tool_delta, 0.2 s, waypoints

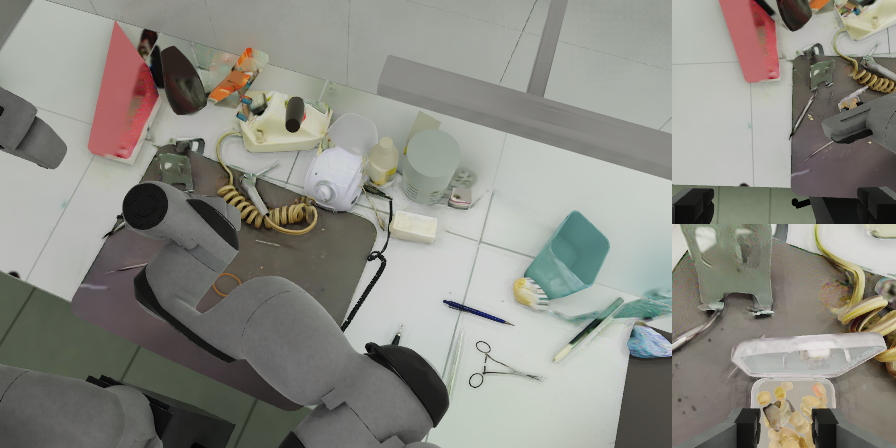R -275 1064 411, 0 96 28, 100 0 0, 29. L -463 768 409, 1 100 4, 93 0 -36, 78. Camera 1105, 0 93 36, 100 0 0

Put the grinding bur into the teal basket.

R497512476501499495497 L500500500
